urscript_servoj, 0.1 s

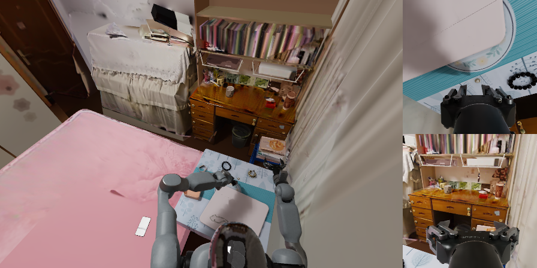R joints -59 64 34 103 28 -34 5, 654 -394 281, 97 -9 -24, -9 -100 0, 102. L joints -11 -76 83 -75 81 -26 16, 577 -146 75, 36 -45 -82, 78 62 0, 36. Camera -46 66 1332, 66 4 -75, 2 -100 -3
servoj([-1.0376, 1.1100, 0.5960, 1.7892, 0.4835, -0.6018, 0.0958]) # right
rq_move(0) # right
servoj([-0.1941, -1.3254, 1.4447, -1.3035, 1.4121, -0.4497, 0.2712]) # left
rq_move(164) # left

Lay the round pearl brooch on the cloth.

servoj([-0.1840, -1.3398, 1.4349, -1.2461, 1.4104, -0.4381, 0.2483]) # left
rq_move(163) # left
